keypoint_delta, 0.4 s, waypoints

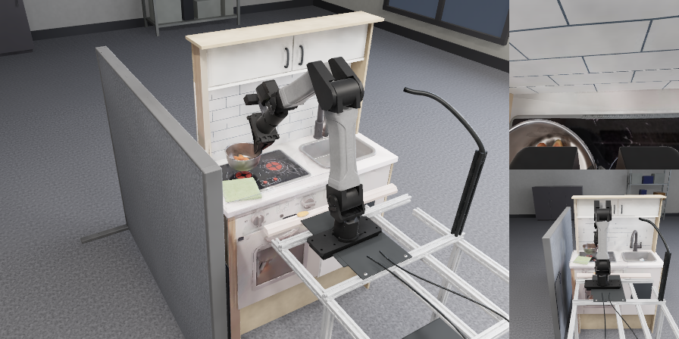R 14 737 1291, -40 77 49, 86 14 49, 5. Camera 801, 0 53 85, 100 -1 0

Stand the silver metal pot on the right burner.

R558504512499499499490498495
